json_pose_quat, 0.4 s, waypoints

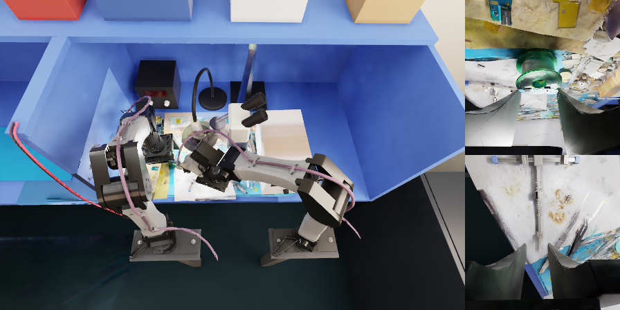R 190 61 49, 19 30 -93, 95 -31 10, 30. L 303 221 48, 6 -14 -99, 99 10 4, 50. Camera -117 33 852, 46 -3 -89, -2 -100 2
{"right": {"position": [0.190, 0.061, 0.049], "rotation": [0.066, -0.790, -0.585, -0.170], "gripper": 0.030}, "left": {"position": [0.303, 0.221, 0.048], "rotation": [0.069, 0.669, 0.739, -0.033], "gripper": 0.050}}

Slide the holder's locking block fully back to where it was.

{"left": {"position": [0.303, 0.220, 0.048], "rotation": [0.068, 0.669, 0.739, -0.033], "gripper": 0.063}}
